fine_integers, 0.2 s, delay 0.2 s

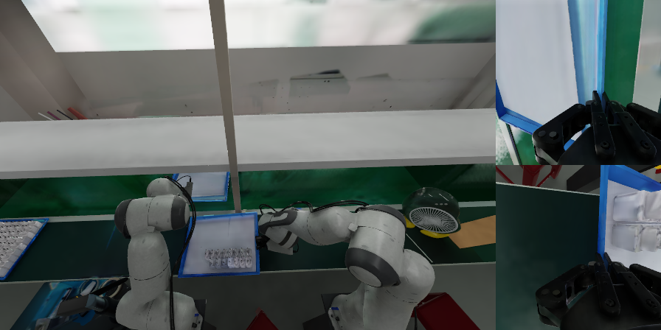R 295 13 66, -12 50 -86, 3 86 50, 6. L 619 492 59, 36 -1 -93, -93 6 -36, 7. Camera -100 75 1142, 69 -2 -72, -3 -100 -1
29482,1309,6552,72,-29140,-7868,644,61852,49191,5902,-19587,20736,-3745,713

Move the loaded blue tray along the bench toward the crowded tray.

29313,6537,5252,-202,-29190,-7651,0,60749,43060,6393,-19468,20760,-3403,32
